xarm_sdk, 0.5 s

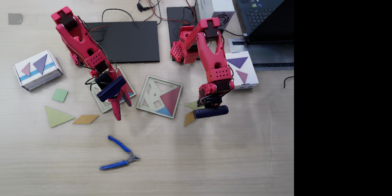R 205 -28 41, 54 43 -72, -84 33 -43, 70. L 203 218 49, -10 0 -99, -96 -25 10, 55. Camera 388 24 622, -34 2 -94, 4 100 1
right.set_servo_cartesian([205.1, -28.0, 40.8, -149.4, 32.9, -93.7])
right.set_gripper_position(520)
left.set_servo_cartesian([203.1, 217.9, 48.7, 174.3, 1.6, -75.7])
left.set_gripper_position(406)

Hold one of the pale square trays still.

right.set_servo_cartesian([205.8, -10.2, 34.7, -157.8, 38.6, -105.1])
right.set_gripper_position(517)
left.set_servo_cartesian([182.5, 155.4, 57.6, 175.6, 1.9, -87.4])
left.set_gripper_position(380)
